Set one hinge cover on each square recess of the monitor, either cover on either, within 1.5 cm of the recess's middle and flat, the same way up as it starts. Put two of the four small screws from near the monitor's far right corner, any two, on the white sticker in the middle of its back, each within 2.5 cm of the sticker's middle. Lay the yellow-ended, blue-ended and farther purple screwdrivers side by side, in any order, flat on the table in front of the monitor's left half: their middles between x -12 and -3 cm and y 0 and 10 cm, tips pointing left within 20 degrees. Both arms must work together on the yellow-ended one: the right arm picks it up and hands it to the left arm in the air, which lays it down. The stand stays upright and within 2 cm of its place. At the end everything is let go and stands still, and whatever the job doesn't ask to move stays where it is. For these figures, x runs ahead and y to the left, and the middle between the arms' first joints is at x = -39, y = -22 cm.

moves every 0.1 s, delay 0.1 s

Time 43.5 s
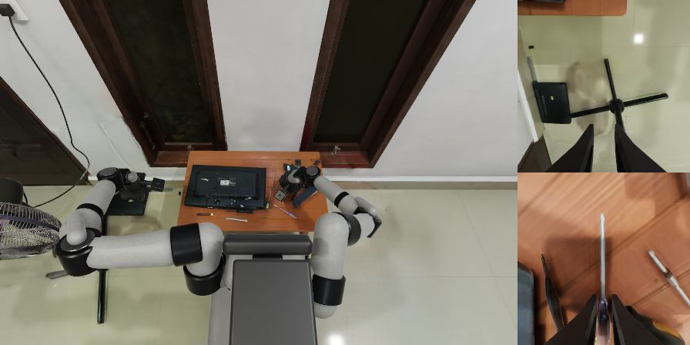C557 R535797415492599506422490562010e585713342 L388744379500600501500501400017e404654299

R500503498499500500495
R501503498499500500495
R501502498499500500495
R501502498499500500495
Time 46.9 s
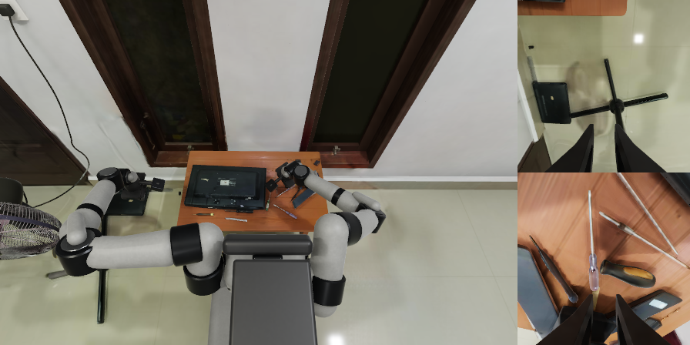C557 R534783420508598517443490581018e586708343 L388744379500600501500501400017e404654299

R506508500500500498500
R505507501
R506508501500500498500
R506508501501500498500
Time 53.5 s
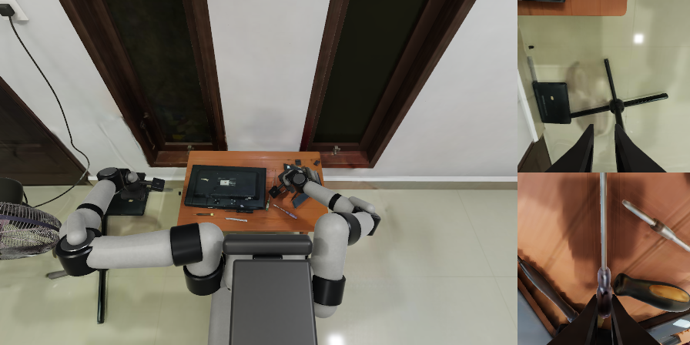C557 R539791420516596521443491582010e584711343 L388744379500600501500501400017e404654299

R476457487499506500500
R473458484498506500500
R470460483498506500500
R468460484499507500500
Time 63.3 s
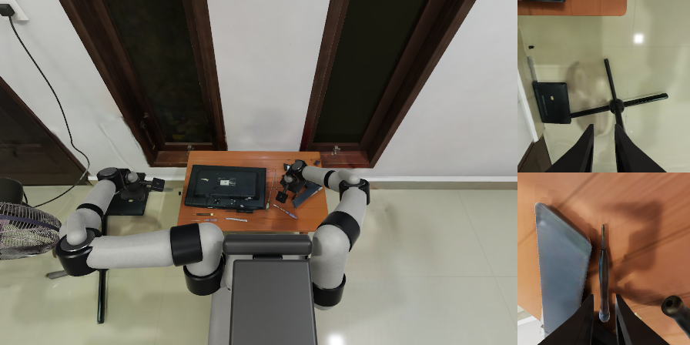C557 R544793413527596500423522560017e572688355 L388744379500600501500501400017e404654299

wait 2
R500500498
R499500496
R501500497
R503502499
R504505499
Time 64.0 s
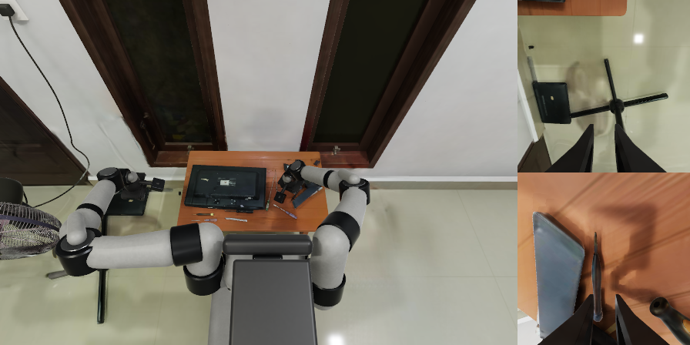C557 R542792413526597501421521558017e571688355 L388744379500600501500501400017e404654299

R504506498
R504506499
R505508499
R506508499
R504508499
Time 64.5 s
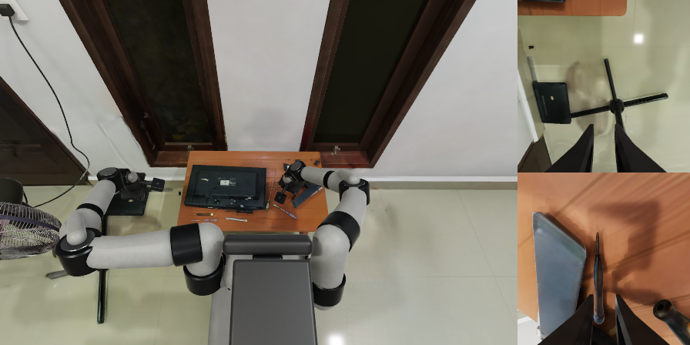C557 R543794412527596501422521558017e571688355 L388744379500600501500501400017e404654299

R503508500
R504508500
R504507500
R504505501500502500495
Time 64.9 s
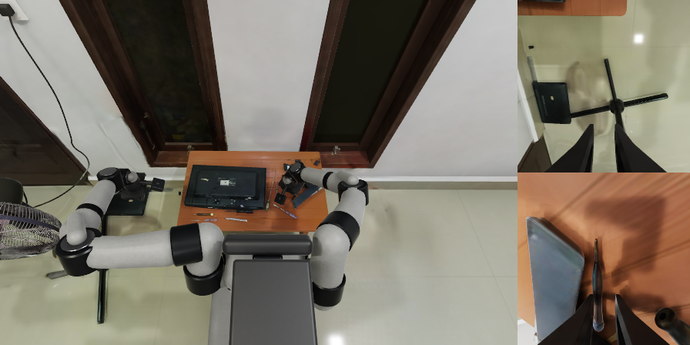C557 R543795412527596501422521558017e571689355 L388744379500600501500501400017e404654299

R503504500500501500495
R503504499500501500492
R503504499500501500494
R502505499500501500495
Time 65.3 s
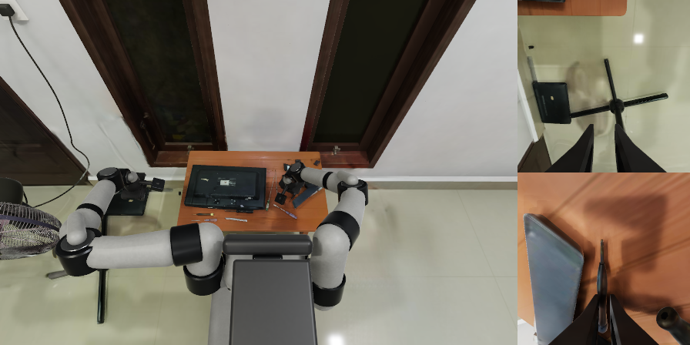C557 R543795413527596501422521559005e571689355 L388744379500600501500501400017e404654299

R502505498500501500495
R502505498
R503507496
R503506496
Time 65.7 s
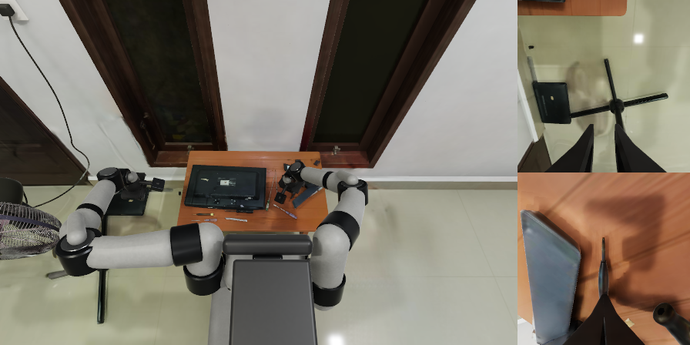C557 R543795413527596502422521559000e571689355 L388744379500600501500501400017e404654299

R503506496
R504506496499501500505
R503506496
R503506496
R504506497
R504506496
R504506496
R503505496
R503505496
R502500497
R500495498
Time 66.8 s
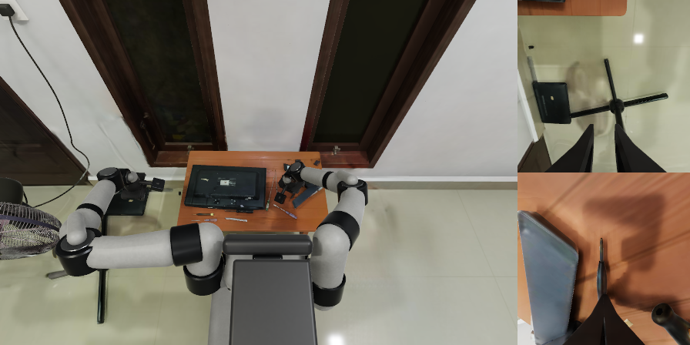C557 R543795413526596502422520559000e571689355 L388744379500600501500501400017e404654299

R499495498501501503519
R497497496501501507519
R501498497502503509513
R503498499502503506500
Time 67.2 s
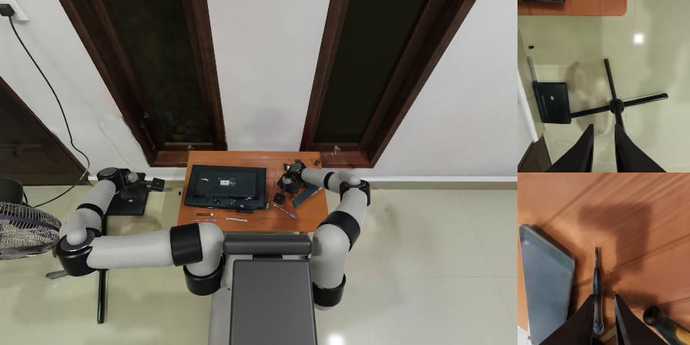C557 R541794412519598503421513559018e573689354 L388744379500600501500501400017e404654299

R499498498502502507500
R496498498502501509500
R496498497502501510500
R500498498501502507500
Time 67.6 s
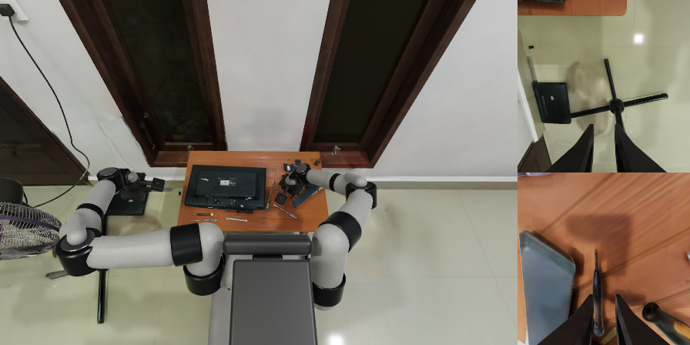C557 R540793412509599507420503560018e577688352 L388744379500600501500501400017e404654299

R500499497500502504500
R498500498
hold
hold
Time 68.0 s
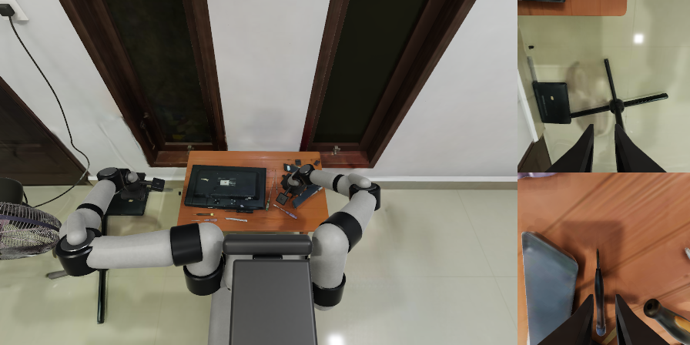C557 R540793411506600507421501561018e578687351 L388744379500600501500501400017e404654299

hold
R501499501
R504500502
R506500502500500500500
R506502501
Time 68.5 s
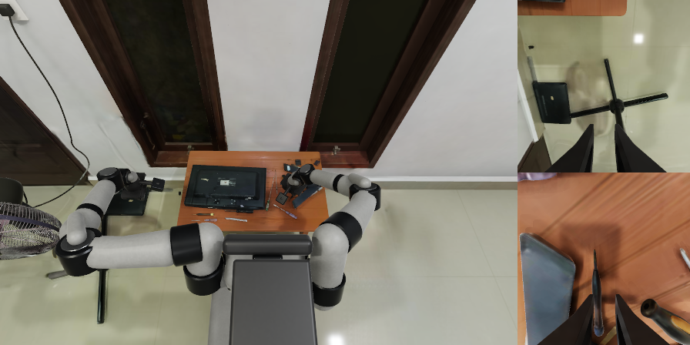C557 R540793411505600507420500561018e578687351 L388744379500600501500501400017e404654299

R506504501
R505505501500499499500
R504504501
R503503502
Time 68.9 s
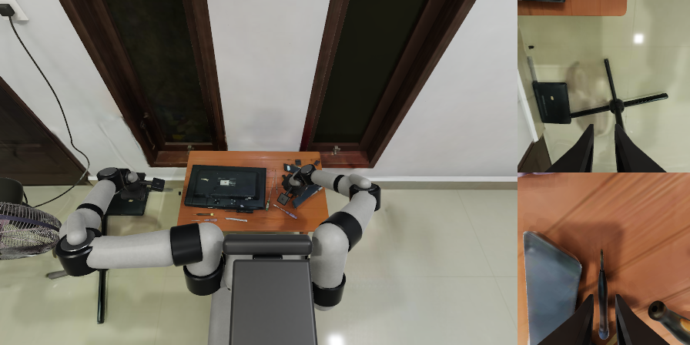C557 R542795411505600506420501561018e579688351 L388744379500600501500501400017e404654299

R503504502
R503505502
R502504502
R501503501
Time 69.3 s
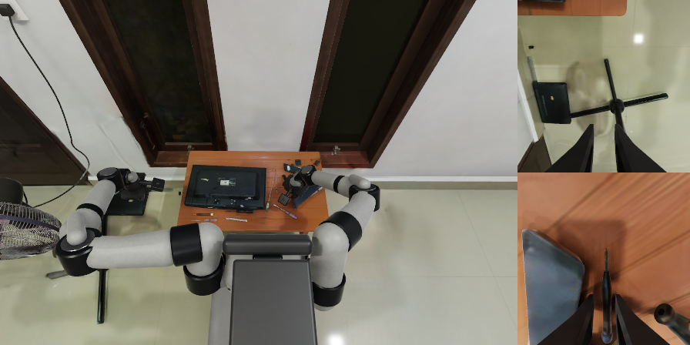C557 R542796411505600506421501561018e578689351 L388744379500600501500501400017e404654299

R502504502
R502504502
R502504501
R502503501
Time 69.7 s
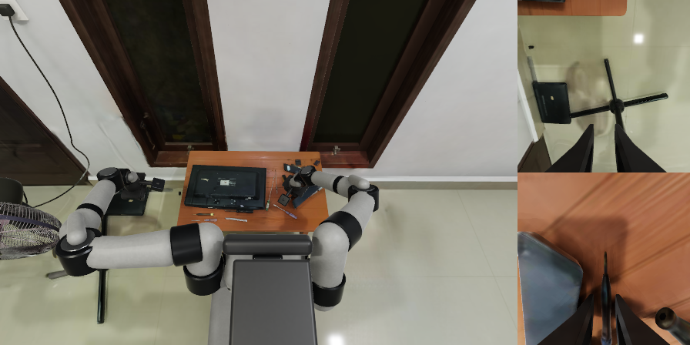C557 R542797411505600506421500561018e578689351 L388744379500600501500501400017e404654299

R501503501
R502503501
R502503500
R502503500
R502503500
R502503500
R502503500
R502503500500500500495
R502503500500500500495
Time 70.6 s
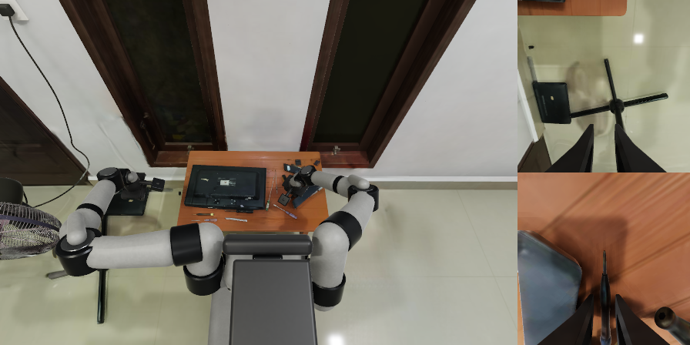C557 R542797412505600506420500561016e578690351 L388744379500600501500501400017e404654299

R502503500500500499492
R503502499500500499493
R504502500500500499495
R504502500500500499495
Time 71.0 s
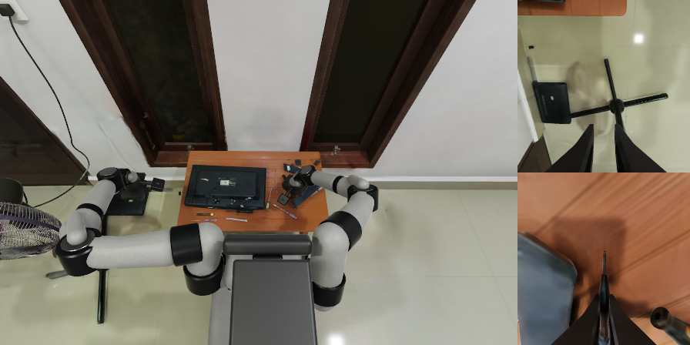C557 R541797412504600507420499561007e578690351 L388744379500600501500501400017e404654299

R503502500500500499495
R504502500500500499495
R500492500500500499505
R496482499
R485468497500506499500
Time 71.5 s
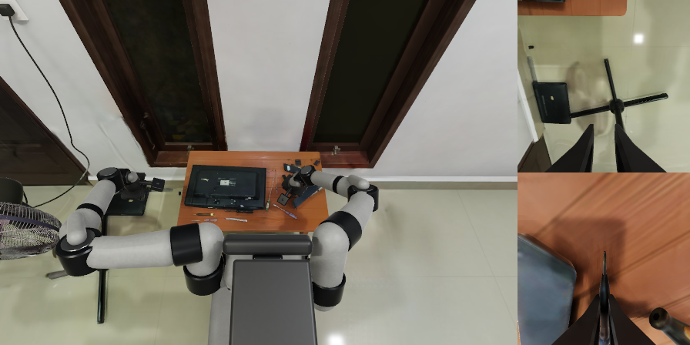C557 R538793411503600506421499561007e578687351 L388744379500600501500501400017e404654299

R480459498500513498500
R475457494500516498500
R471459490500517499500
R469461487499518499500
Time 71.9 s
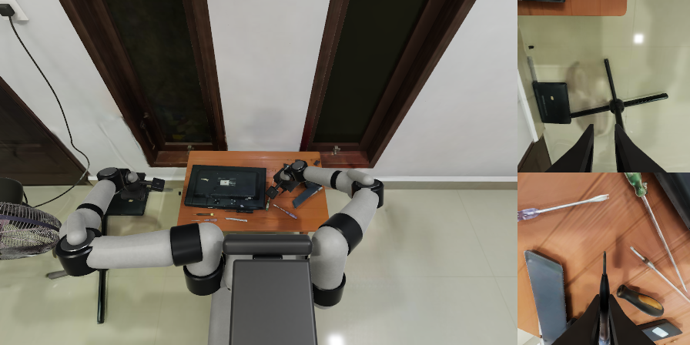C557 R527778409505600506434499576007e578680351 L388744379500600501500501400017e404654299

R469461487499518498500
R466461487499518498500
R459460486500516500500
R460461486500517500500
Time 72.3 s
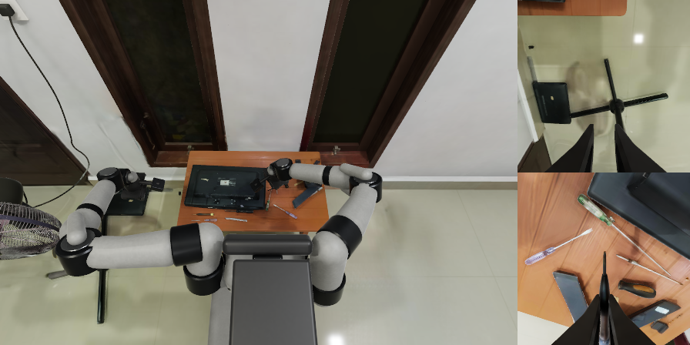C557 R515763404508600504457500591007e573675353 L388744379500600501500501400017e404654299

R463462485499517500500
R463464485499516500500
R464466485499515499500
R478481489499508499500
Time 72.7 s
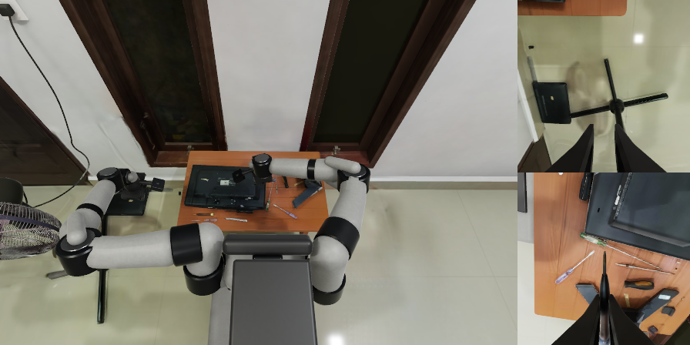C557 R501749399509600502481500598007e565671356 L388744379500600501500501400017e404654299

R492494495
R503501498
R504502498
R503502498
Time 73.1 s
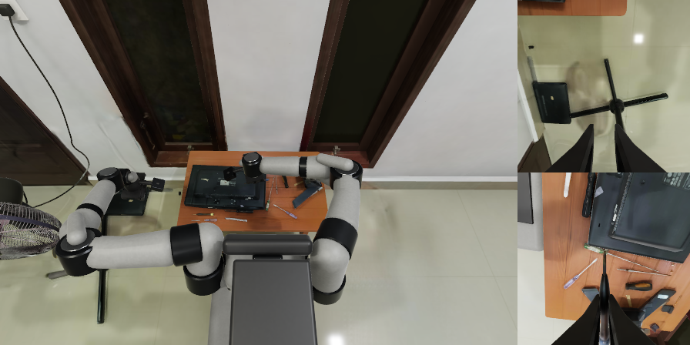C557 R496746398508600503481499598007e561670358 L388744379500600501500501400017e404654299

R503502498
R503502498
R503502498
R503502498
R503501498
R503501500
R502500500
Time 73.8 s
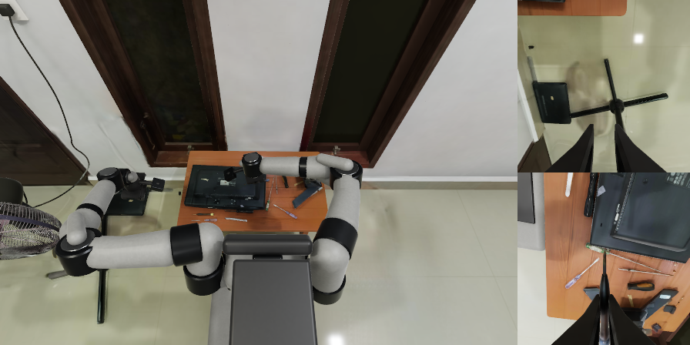C557 R497747398508600502481500598007e560672358 L388744379500600501500501400017e404654299

hold
R498505500e499504501
R487517499499501503500e493515505
R473535498499501506500e485531509
R455547493500501509500e475545510
R442555485499502510500e467555508
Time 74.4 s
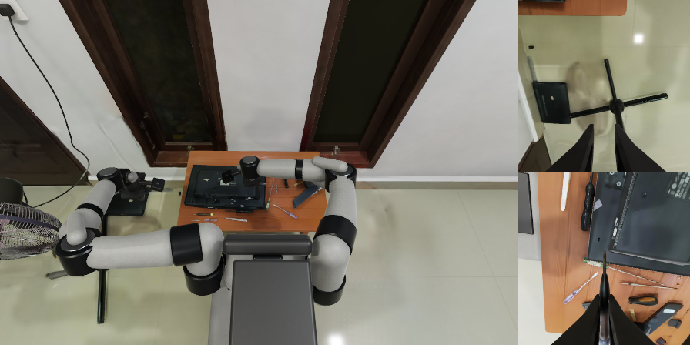C557 R489759398502600501484499599007e555682360 L388744379500600501500501400017e404654299

R433557477498503512500e461560503
R427553470498504513500e457560495
R426543465498505512500e455556489
R428533462499506511500e455548484
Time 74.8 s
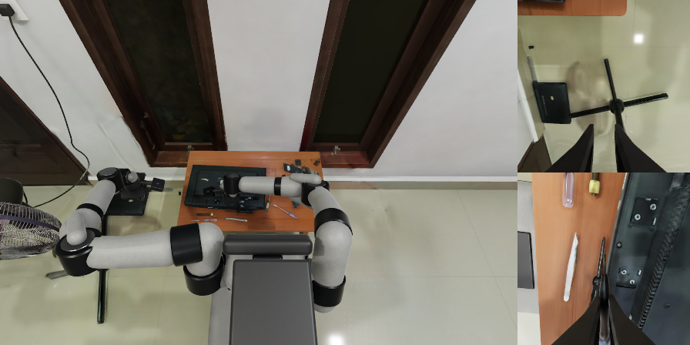C557 R463781387487599499490500600007e540703359 L388744379500600501500501400017e404654299

R433521464499507511500e458538481
R445512469498506509500e465528482
R459505477499505506500e473519485
R475501488500504503500e483510490
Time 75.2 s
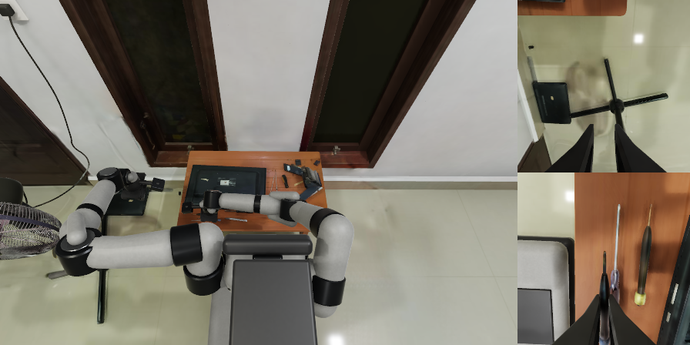C557 R441789374476597498498501600007e527716353 L388744379500600501500501400017e404654299

R489499497e493504496
R498499504
R501499506
R501499506
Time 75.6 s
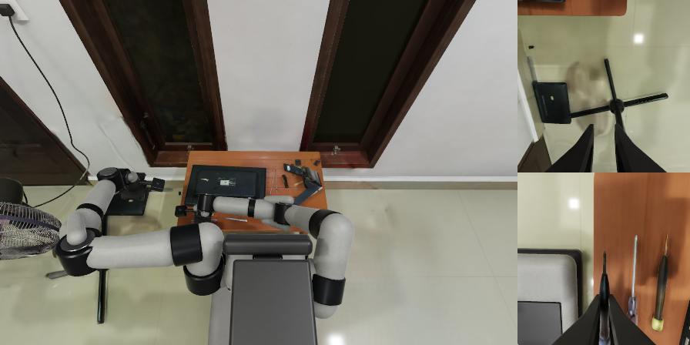C557 R438788372475597497499503600007e523718351 L388744379500600501500501400017e404654299

R501499506
R501499506
R501499506
R501499506
R501500504
R501500502
hold
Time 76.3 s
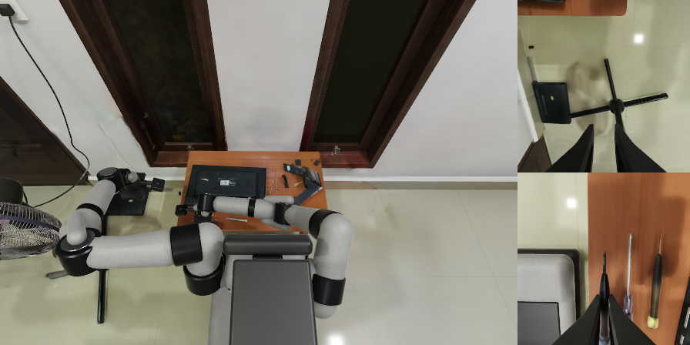C557 R438788373475597499500501600007e523718351 L388744379500600501500501400017e404654299

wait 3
R499505500
R499511500
R499512498
R498511497
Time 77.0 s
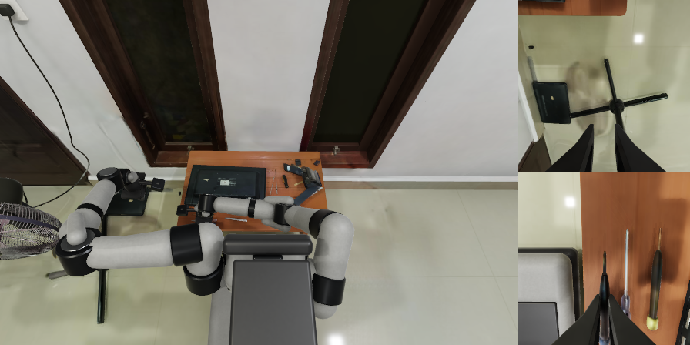C557 R439792374476597499502501600007e523719351 L388744379500600501500501400017e404654299

R496512497
R497512498
R498509497
R498507497
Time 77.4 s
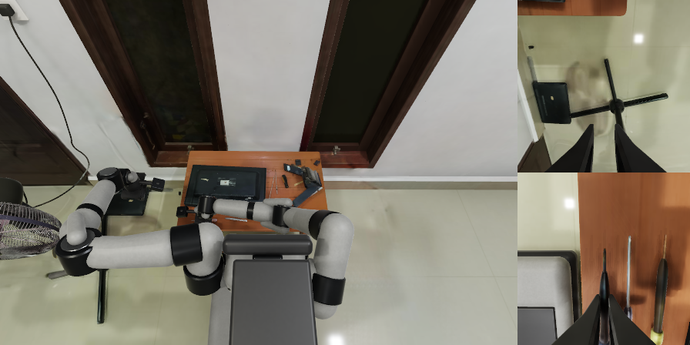C557 R438794374475597500501500600007e522720350 L388744379500600501500501400017e404654299

R499507497
R500507497
R500506497500499501514
R500505497500499500509
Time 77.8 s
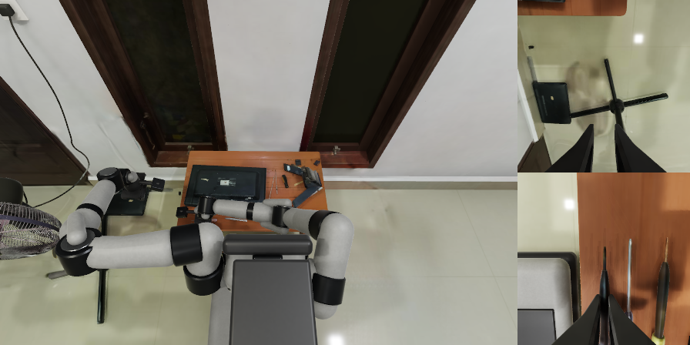C557 R437795374474597500501500600010e522720349 L388744379500600501500501400017e404654299

R501504497
R500502498
R499501498
R498500498
R500489499
R501478499
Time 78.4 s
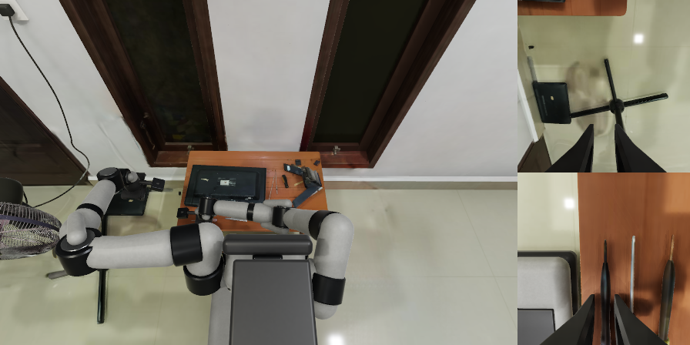C557 R438795373475597500501500600016e523720350 L388744379500600501500501400017e404654299

R504464503501503502525
R509459507501508502525
R509477506501506501515
R504496499
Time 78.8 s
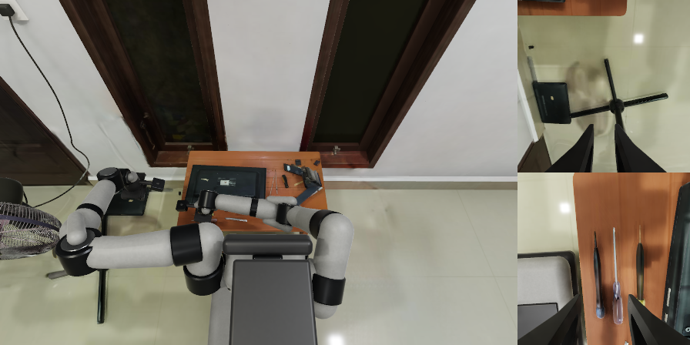C557 R440781377473596505509497600040e526719351 L388744379500600501500501400017e404654299

R501502496e502496503
R499501496e500495503
R498500499
hold
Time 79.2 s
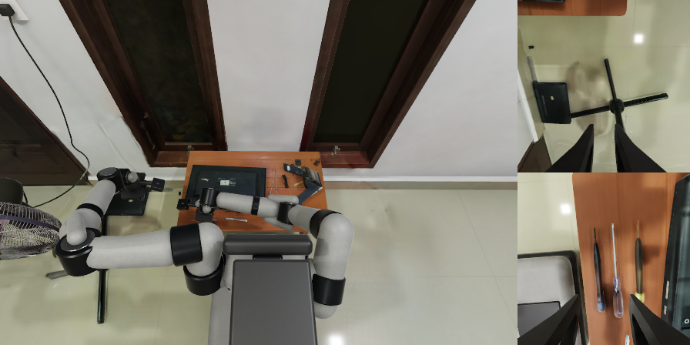C557 R441781376473596504509499600040e527719352 L388744379500600501500501400017e404654299

R498501499
R498501499
hold
R499500498
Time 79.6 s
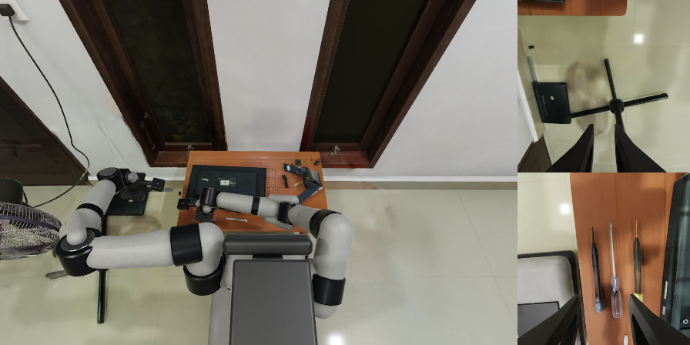C557 R441782376473596504508499600040e527718352 L388744379500600501500501400017e404654299

R499500498
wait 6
R499499503e500499501
R500497514500503502500e500499501
R502494529501508504500e502500502
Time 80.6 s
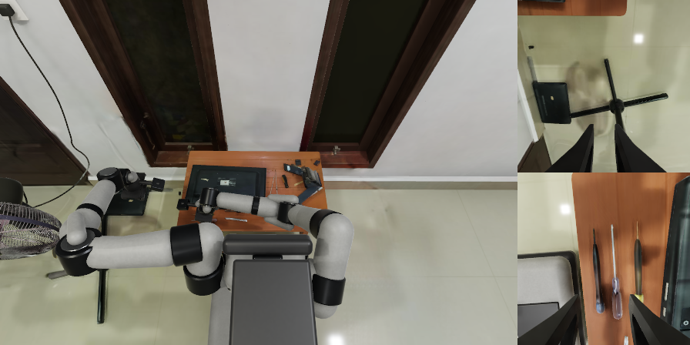C557 R440780378471596504510499599040e527718353 L388744379500600501500501400017e404654299

R504491544502512505500e503501502
R511493556504514506500e505502502
R518492565504517507500e507502503
R528494571504519506500e508503503
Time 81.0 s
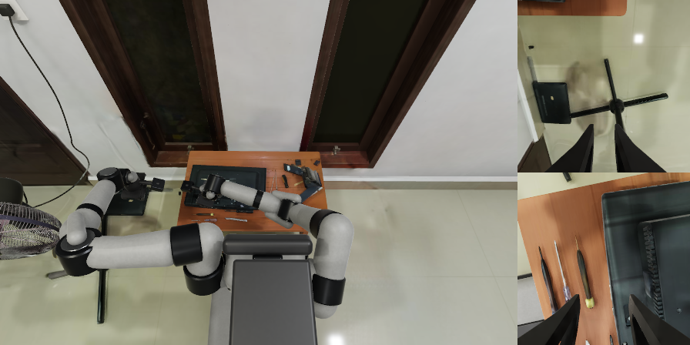C557 R442775399464592514528496596040e529718354 L388744379500600501500501400017e404654299

R540496578505521506500e509503503
R550498577504522506500e510504503
R564503575504523504500e511505503
R574507569503524503500e512505502
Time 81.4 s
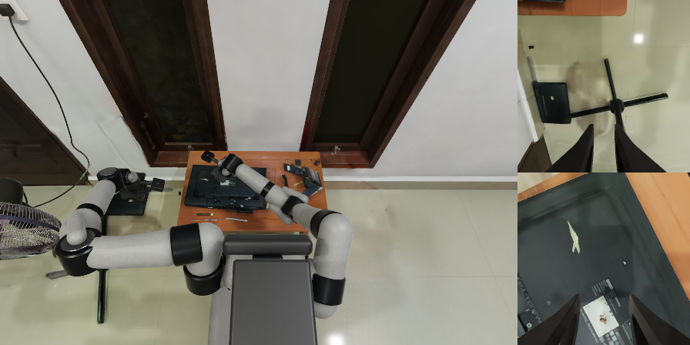C557 R461772433463586534558492581040e532719355 L388744379500600501500501400017e404654299

R581512560502523503500e513505502
R588517552502523502500e514506501
R592521541501522501500e513506500
R592524530500521499500e513507499
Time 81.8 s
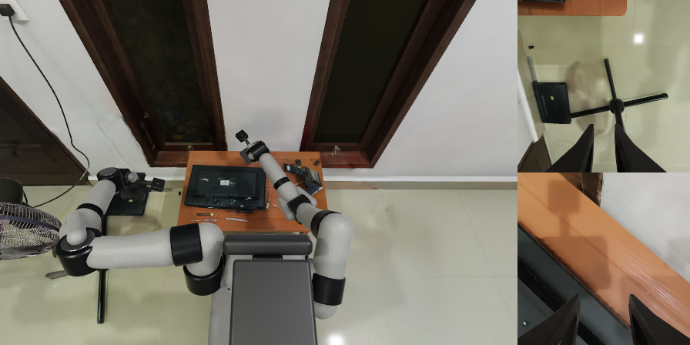C557 R496775457474583549582492557040e537720356 L388744379500600501500501400017e404654299

R589525520500519499500e512506499
R581526510499516499500e512506498
R574526502498515499500e511506498
R562525497498512499500e509505498
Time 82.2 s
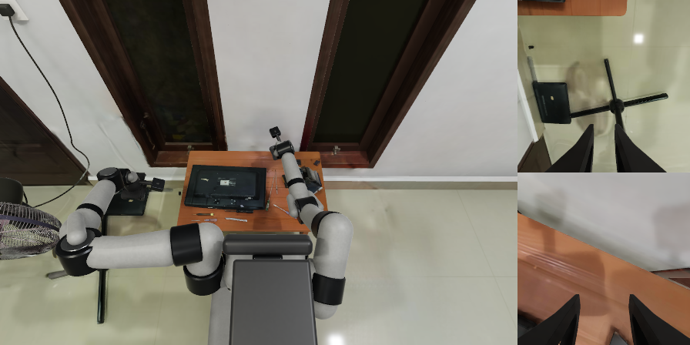C557 R531783464489583555594490534040e541722356 L388744379500600501500501400017e404654299

R549520495498509499500e507504498
R536517493498507499500e505503498
R521512494498504500500e503503498
R509508496e502502499
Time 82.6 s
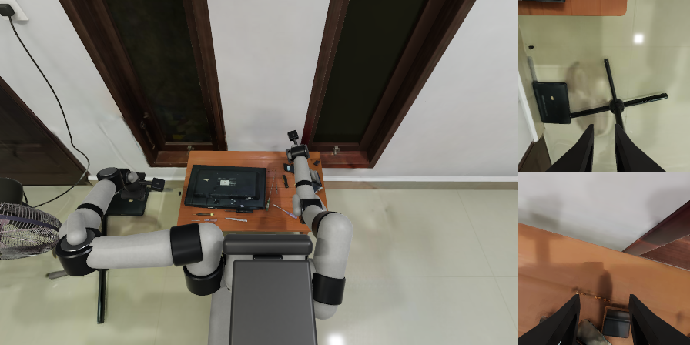C557 R546788463496583555597489523040e544723356 L388744379500600501500501400017e404654299

R502505497
R500503498
R501502498
R501502498
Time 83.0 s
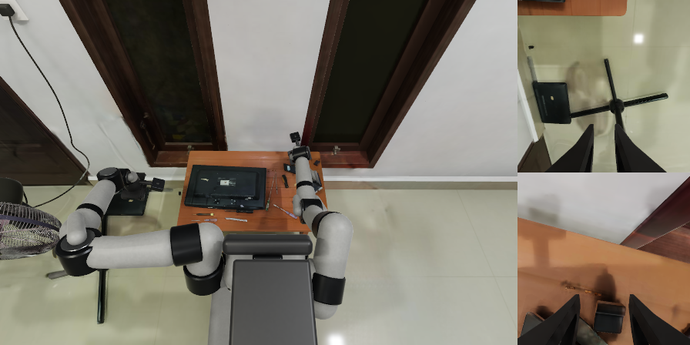C557 R547790462496584554597489523040e544723356 L388744379500600501500501400017e404654299

R500503498
R500502499
R501502498
R500502498
R500503498
R500502499
R501502498
R500502498
R501503498
R501502499
R501502498
R500502498
R500502498
hold
R501502498
R501502498
R501502498
R501502498
R501501499
hold
R501502498
R503502500500499499500
R505502501
R504502501
R504504499500500499500
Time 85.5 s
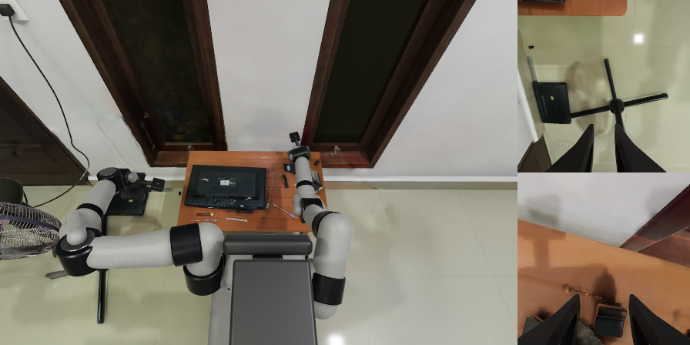C557 R547790463496583555596489524040e544722356 L388744379500600501500501400017e404654299

R503506498
R504507498
R504508497500500498500
R504508496
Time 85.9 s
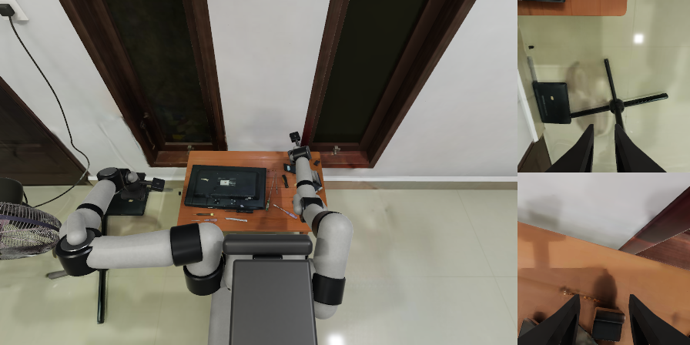C557 R548791463496583556596488524040e544722356 L388744379500600501500501400017e404654299

R504507497
R503506498
R503506498501500499500
R504508496
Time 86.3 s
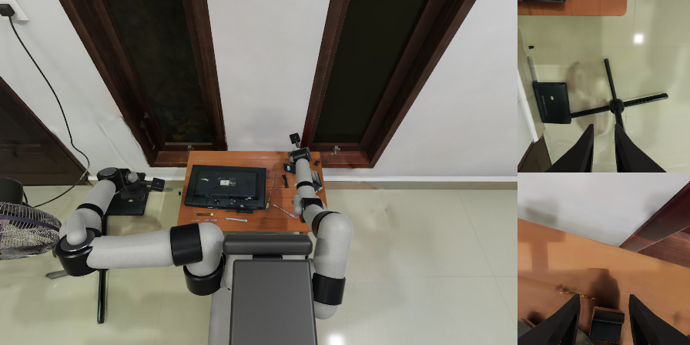C557 R548792463496582556596487524040e544723356 L388744379500600501500501400017e404654299

R504508496500500498500
R504506497
R503505498
R503506497
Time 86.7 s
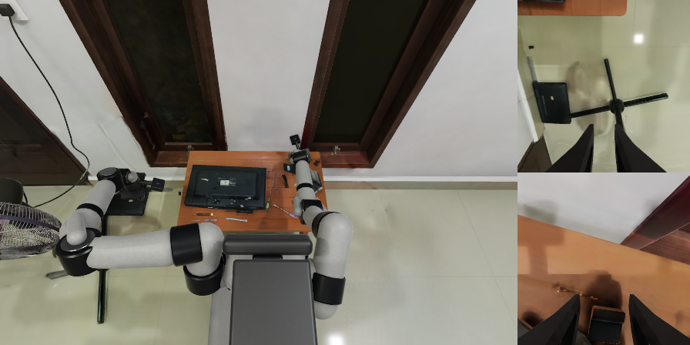C557 R548793462497582557596486524040e544724355 L388744379500600501500501400017e404654299

R503506497
R503505498
R503506497
R503503498
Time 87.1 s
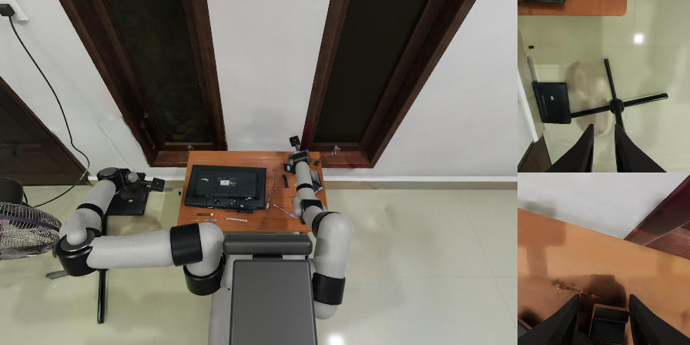C557 R548795462497582557596486525040e544724355 L388744379500600501500501400017e404654299

R503502498
R503502498
R503501499
R503501499
R503502499
R503502498
R503502498
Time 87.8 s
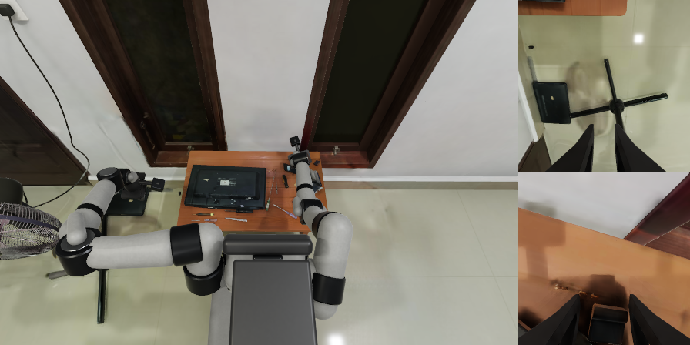C557 R548795462497582557596486525040e544724355 L388744379500600501500501400017e404654299

R503502498
R503502498
R503502498
R503502498
R502502498
R502502498
R503502498
R503502498
R503502498
R501501499
